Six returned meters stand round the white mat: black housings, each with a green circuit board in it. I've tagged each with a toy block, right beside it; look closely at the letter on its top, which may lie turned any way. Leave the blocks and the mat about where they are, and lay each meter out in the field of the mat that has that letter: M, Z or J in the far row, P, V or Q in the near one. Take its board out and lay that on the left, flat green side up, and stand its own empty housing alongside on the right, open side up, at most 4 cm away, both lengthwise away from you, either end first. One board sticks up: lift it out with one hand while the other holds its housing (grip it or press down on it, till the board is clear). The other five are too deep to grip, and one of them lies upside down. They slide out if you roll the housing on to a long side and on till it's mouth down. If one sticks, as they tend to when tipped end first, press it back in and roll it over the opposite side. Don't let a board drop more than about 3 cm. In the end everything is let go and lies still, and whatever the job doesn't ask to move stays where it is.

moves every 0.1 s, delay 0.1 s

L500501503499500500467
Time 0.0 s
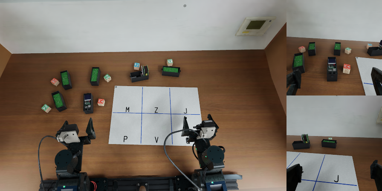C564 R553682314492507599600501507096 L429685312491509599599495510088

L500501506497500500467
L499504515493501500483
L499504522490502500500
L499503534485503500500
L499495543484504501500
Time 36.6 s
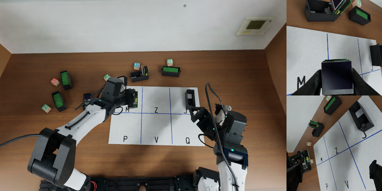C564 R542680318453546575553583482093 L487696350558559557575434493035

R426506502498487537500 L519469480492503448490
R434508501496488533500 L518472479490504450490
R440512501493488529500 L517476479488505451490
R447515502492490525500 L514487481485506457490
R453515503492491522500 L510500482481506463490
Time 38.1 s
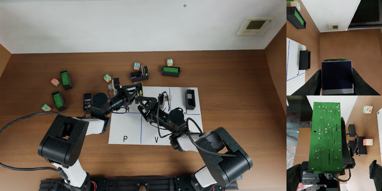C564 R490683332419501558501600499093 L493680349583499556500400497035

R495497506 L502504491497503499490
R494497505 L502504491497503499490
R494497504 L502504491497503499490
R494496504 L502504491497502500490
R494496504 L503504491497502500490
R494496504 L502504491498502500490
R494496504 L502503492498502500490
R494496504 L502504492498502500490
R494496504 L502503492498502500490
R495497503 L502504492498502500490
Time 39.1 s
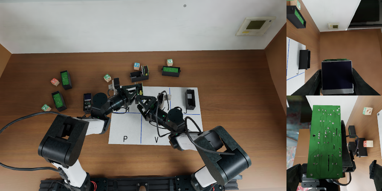C564 R490682333419500559500600499093 L493680348583499555500400498035

R497498502 L502504492498502500490
L502503492498502500490
L502504492497502500490
L501503492498502500490
L502503492498502500490
L502503492498502500490
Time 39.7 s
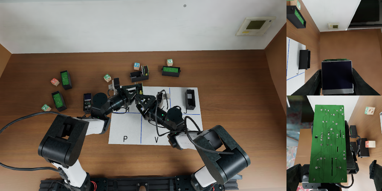C564 R489682333419500559499600500093 L493680348583499555500400498035

L502503492498502500490
L501503492498502500490
L502503492498502500490
L502502493
L502501493
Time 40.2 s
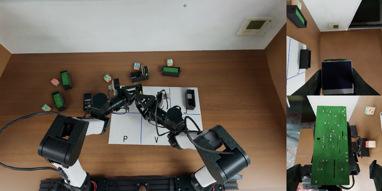C564 R489682333419500558499600499093 L493681348583499555500400499035

L502501493
R501500501 L502501493
R502499503501498500500 L502501493
R504497506501497500500 L502501493
R506495508502496500500 L502500494
R507494508502496500500 L502498496
R506496505502496500500 L502496497
R504498502502496500460 L502496498
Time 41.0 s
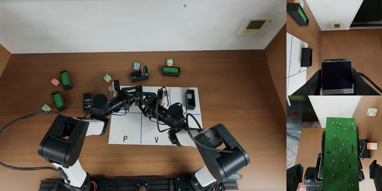C564 R490680336417499556499600500093 L493682347584500555500400500035

R503499500501497499460 L501496498
R503499500501498500460 L501496498
R503497501502499500467 L502496498
R504497501502499500478 L501496498
R504495501503500500487 L501497498
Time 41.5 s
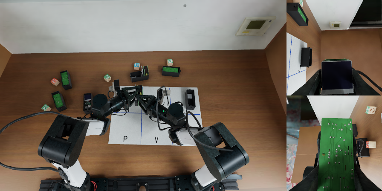C564 R490681336416500555500600499035 L493682347584500554500400500035

R504495501503500500487 L501497498
R504495501503500500487 L501497498
R504495501 L501497498500501499540
R504495501 L500497497500501499540
R506495498 L496497495500501499531
R508495495 L492497493500500500508
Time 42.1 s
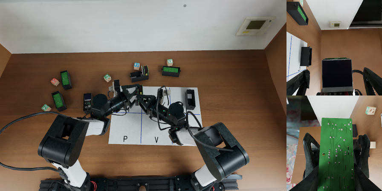C564 R490681336417500555500600499035 L493682346585501553500400501078

R515497491502500498490 L479497488
R522499487501500495490 L468497484501499501500
R530505490501500486490 L458500487500499505500
R532509493503500479490 L457500490500500509500
R534510499507500472490 L458502498500501515483
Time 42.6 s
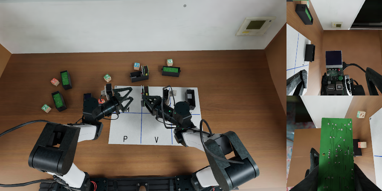C564 R500685335419515557513599492035 L481683342583507555503400507080

R533507504511498468490 L460501504502502519483
R533501513514497464490 L460496512505503522491
R534496518517496462490 L457487519511504524500
R537497521518497459490 L453485523513505528500
R541502524517498457490 L449488525512505530500
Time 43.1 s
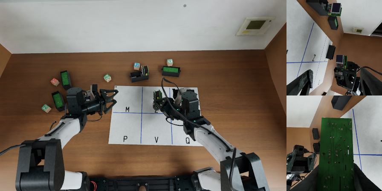C564 R514694336434553553556582489035 L463690343578538550527408527064

R543505525515499455490 L442492529512506534500
R546508526513500454490 L434501533509505538500
R548515526510501453490 L425511535505504542500
R551518524508502452490 L419514536502504545500
R548521522506502455490 L414515536500504547500
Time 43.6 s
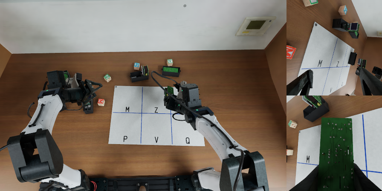C564 R530700343468575558591541496035 L439689352559567546562426527064

R545521519505503458490 L411517534497503548500
R535524514504502467490 L409519532494502548500
R526525511504502476490 L407520529491501547500
R515522505502501485490 L412524526490500544500
R509524495498501490490 L417527523490499540500
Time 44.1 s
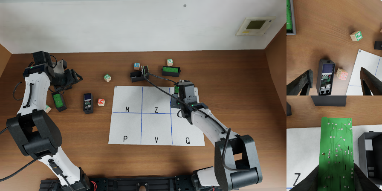C564 R543708350498578563600506495035 L409694366517590540591470528064

R505519492497500494490 L435532518491499531500
R502513493498500496490 L449535514492499523500
R501510494499500497490 L466530510494499515500
R501510493499501497490 L476522509497500510500
R501510492498501497490 L482511507499500506500
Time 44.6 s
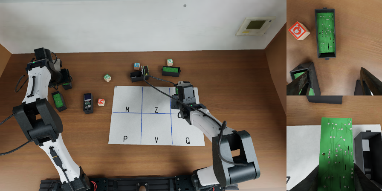C564 R544710350501578563600503495035 L395705372494594533596496529064

R501510492498500497490 L485505506500500505500
R500510493498500498490 L487504505500499504500
R500510493498500498490 L487505504499499504500
R500510493498500498490 L488505504499499503500
R500510493498500498490 L488505504500499503500
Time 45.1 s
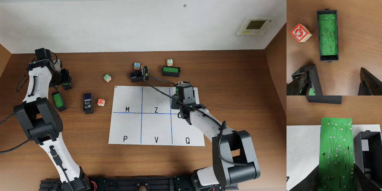C564 R544710350501578563600503495035 L394705372493594533596497529064

R500510493498500498490 L489505503499499503500
R500510493498500498490 L489506503499499503500
R500509493498500498490 L489506503
R500508494 L489506503
R500504497 L489506503
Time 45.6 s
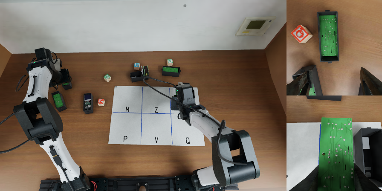C564 R544712348502579562600502495035 L394705373492594533596498529064

R500503498 L489506503
R500503497 L491505502
R500503497 L493502501
R500503498 L496500501
R500502498 L498499502
